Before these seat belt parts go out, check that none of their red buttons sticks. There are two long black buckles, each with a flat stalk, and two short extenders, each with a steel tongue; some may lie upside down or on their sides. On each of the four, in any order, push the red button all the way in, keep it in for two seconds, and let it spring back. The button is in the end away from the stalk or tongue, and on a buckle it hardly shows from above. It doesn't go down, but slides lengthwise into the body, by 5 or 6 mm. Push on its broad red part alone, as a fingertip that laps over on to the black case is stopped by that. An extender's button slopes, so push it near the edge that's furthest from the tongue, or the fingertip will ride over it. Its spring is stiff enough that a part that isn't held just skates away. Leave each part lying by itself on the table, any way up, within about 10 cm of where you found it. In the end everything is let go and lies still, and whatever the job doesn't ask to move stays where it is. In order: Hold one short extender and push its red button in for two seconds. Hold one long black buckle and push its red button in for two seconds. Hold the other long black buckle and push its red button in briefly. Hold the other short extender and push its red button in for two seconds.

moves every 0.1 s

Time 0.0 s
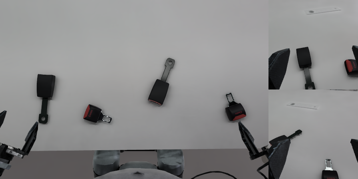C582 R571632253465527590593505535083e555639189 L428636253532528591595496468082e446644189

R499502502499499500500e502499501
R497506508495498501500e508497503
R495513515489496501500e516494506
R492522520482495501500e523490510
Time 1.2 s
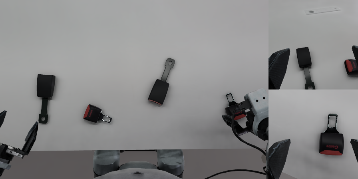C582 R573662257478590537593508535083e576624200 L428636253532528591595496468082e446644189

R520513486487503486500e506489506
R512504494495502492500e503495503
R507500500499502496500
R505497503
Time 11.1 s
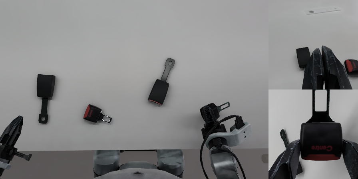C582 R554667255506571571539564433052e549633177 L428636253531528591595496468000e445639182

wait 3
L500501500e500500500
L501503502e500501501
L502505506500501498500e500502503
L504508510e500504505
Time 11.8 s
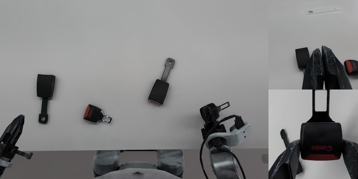C582 R554667255506570571539564433052e549633177 L428636254532528591595496468000e444639182

L506511513500501497500e500505506
L508513516500501496500e501506507
L511515519500501495500e501507509
L514517523500502495500e501508511
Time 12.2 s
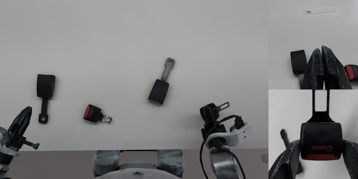C582 R554667255506571571539564433052e549633177 L432641260535526590594491466000e445641185

L519518525500503496500e502508512
L523520527500504496500e502508513
L528520528500504496500e502508514
L533521529500505496500e503509515
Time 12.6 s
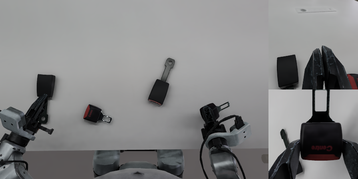C582 R554667255506570571539564433052e549633177 L439648269539525588592486463000e445644189

L539520529500507496500e503509517
L545519529500508497500e504509518
L550518528500508498500e504509519
L556516526500509498500e505508519
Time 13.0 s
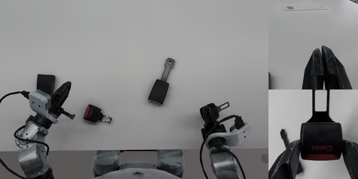C582 R554667255506571571539564433052e549633177 L452655278546524585589483457000e446646194

L561514523501510499500e505508519
L565512520502511500500e506507520
L569509515503512501500e506507520
L571506510504513502500e507506520
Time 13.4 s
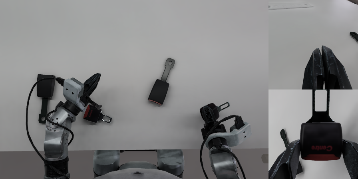C582 R554667255506571571539564433052e549633177 L475661285557524579582484446000e448649202

L573504505505514502500e507505520
L574502499506514503500e508505520
L574500493507514504500e508504520
L573497488508515504500e508503519
